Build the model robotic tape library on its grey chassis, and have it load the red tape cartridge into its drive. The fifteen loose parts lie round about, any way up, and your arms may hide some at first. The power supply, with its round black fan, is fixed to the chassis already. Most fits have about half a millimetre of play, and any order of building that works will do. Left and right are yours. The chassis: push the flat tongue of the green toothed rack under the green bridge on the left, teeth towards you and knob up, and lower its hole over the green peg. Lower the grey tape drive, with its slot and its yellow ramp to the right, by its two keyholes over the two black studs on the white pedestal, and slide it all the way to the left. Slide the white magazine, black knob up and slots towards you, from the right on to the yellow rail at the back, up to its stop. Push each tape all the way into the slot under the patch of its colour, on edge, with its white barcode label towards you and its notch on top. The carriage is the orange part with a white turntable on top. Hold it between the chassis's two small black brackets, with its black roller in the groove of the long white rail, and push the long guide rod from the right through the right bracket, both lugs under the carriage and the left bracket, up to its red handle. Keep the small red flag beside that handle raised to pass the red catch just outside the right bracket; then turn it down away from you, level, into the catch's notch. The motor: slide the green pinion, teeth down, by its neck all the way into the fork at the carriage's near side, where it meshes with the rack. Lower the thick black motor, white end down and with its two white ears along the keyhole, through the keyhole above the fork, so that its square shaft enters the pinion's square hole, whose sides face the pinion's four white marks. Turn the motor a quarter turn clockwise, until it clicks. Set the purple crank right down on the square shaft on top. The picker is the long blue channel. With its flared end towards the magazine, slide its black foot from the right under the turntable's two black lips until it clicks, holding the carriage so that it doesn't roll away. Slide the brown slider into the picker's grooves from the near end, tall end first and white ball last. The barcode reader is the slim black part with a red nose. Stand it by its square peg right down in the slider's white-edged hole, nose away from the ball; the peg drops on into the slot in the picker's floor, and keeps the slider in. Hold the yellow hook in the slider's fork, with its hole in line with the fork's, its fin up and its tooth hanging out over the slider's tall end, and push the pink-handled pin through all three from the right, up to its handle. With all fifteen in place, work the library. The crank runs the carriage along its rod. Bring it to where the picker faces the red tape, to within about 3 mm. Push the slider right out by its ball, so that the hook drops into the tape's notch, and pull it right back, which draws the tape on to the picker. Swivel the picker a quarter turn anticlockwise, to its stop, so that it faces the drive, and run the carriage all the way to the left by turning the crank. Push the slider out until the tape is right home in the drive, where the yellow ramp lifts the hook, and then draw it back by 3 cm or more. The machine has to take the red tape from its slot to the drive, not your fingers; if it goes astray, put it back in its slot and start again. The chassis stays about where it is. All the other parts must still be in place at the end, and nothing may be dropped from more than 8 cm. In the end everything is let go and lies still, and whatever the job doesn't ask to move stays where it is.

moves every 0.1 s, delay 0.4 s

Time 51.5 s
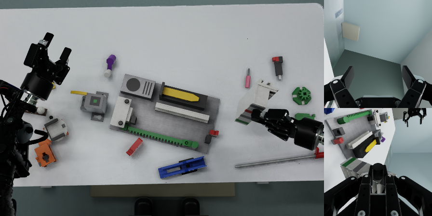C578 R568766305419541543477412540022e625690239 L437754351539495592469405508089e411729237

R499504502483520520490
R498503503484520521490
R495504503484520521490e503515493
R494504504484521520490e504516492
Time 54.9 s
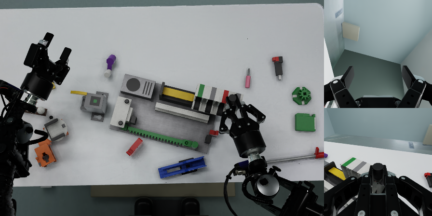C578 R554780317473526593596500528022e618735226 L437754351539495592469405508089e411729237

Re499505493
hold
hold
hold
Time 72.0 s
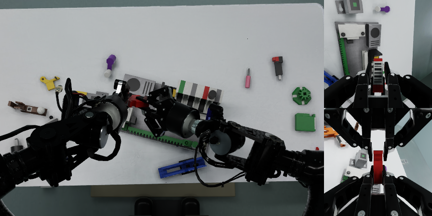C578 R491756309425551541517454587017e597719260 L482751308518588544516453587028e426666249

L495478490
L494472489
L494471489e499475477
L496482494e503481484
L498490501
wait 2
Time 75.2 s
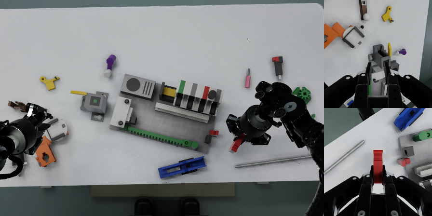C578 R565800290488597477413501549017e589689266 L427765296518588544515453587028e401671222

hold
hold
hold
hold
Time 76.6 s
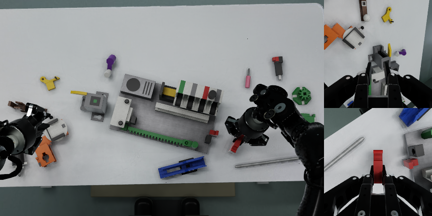C578 R565806291489597477413501549017e584693268 L427765297518588544516453587028e402670223

hold
hold
hold
R500500499499500500514
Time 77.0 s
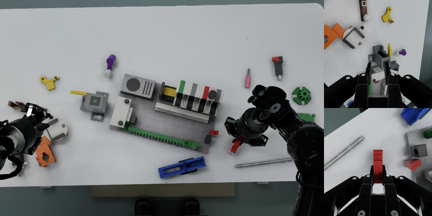C578 R565808291489597477412501548017e581694269 L427765297518588544516453587028e402670223

R500500499499500500514
R500500499500500500512
hold
hold
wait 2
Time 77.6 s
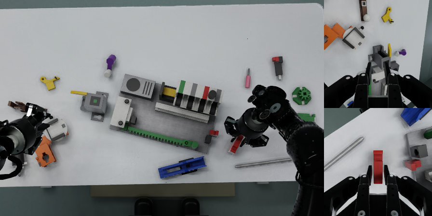C578 R565808290489597477413502549030e581694269 L427765297518588544516453587028e402670223

R502489503
R503478505
R503473508
R503473507
R502484504e494486499
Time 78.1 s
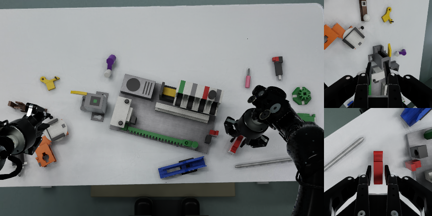C578 R565807290489597476412502548030e581692268 L427765297518588544516453587028e402670223

R500495501e492494500
hold
R498500499
hold
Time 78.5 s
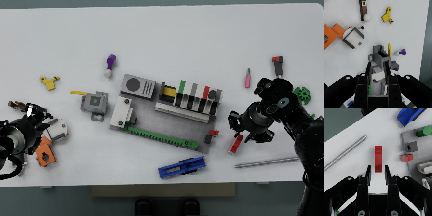C578 R567797293489597477413501549030e582687268 L427765297518588544516453587028e402670223

hold
R497496496504500498506
R495492492508500496506
R492491486514500493500
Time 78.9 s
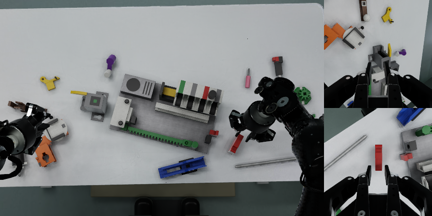C578 R567797293489597477413502549030e580683267 L427765297518588544516453587028e402670223

R491494483519500490500e478463488
R490501479518498490500e474478492
R491508480516498490500
R492512482512499492500
R493514485509498494500
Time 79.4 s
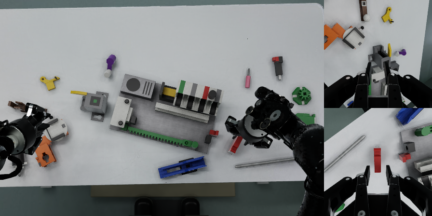C578 R564794289499600498414500551036e576675265 L427765297518588544516453587028e402670223

R495514489506499496500e500519507
R497513490503499497500e508519508
R499507494
R500503496
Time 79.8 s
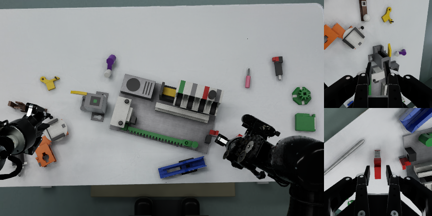C578 R561797284511597519413500550036e568673265 L427765297518588544516453587028e402670223

hold
hold
R502508501
R502515502
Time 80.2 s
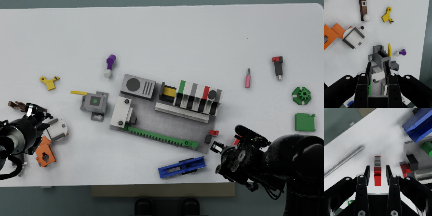C578 R560800282514597522413501549036e568678266 L427765297518588544516453587028e402670223

R502515503
R501512502e510515504
R501510502e513514504
R502507501
R502506501
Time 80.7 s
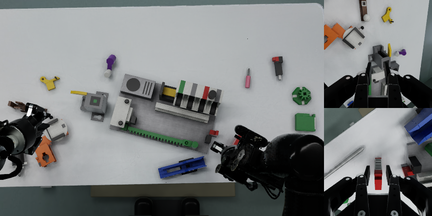C578 R561804283514597522413502549036e568682267 L427765297518588544516453587028e402670223

R501506502
R501507502
R501508503e508510502
R500506501e510509501
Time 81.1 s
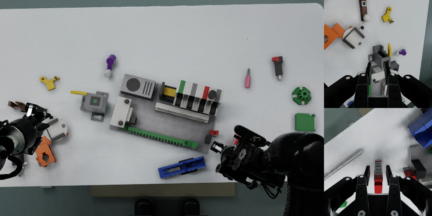C578 R561808283514597521413502549036e571686268 L427765297518588544516453587028e402670223

R501502500500501500465
R501500501500501500464
R501500501500501500478
R501500501500500500484
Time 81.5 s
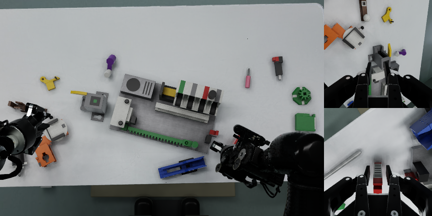C578 R561810284514597522413502549036e572688269 L427765297518588544516453587028e402670223

R500500501500500500484
R500500501500500500484
hold
hold
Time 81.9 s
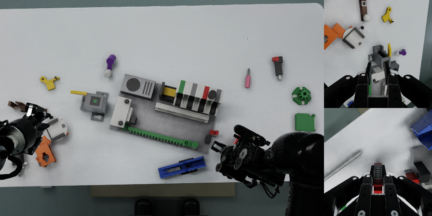C578 R561810284514597521413502549017e573689269 L427765297518588544516453587028e402670223

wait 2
R500490500
R500480500
R499469501
R500464501
R499478502
R499492502
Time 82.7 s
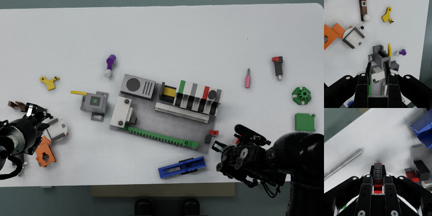C578 R562807284514597521413502549017e574685268 L427765297518588544516453587028e402670223

hold
hold
hold
hold
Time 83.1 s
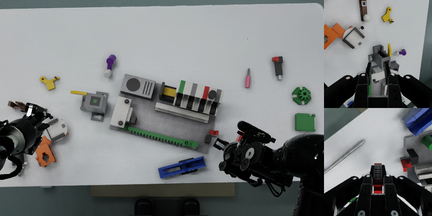C578 R562798284514597522413502549017e575677266 L427765297518588544516453587028e402670223

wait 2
R493494503500499500490
R486488507500497501490
R473482515501493501490
R465478519501491501490
R457481520502490501490
R457485519502490500490
R460493515501490499490
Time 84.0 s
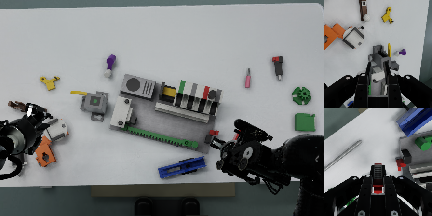C578 R556794286513597521411502545017e572674265 L427765297518588544516453587028e402670223

R465498514501491499490
R475506512500493499490
R484512512500495500490
R495513511
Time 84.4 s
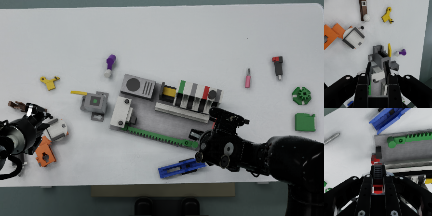C578 R539787293509597523405501532017e564672264 L427765297518588544516453587028e402670223

R501511510
R501507506
R499503502
hold
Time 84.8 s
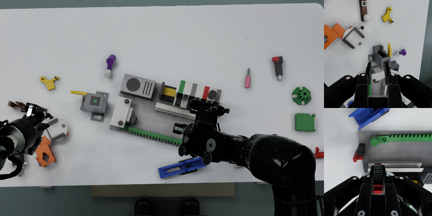C578 R532790298507597524403501525017e559676264 L427765297518588544516453587028e402670223

hold
hold
R501501504
R502501508
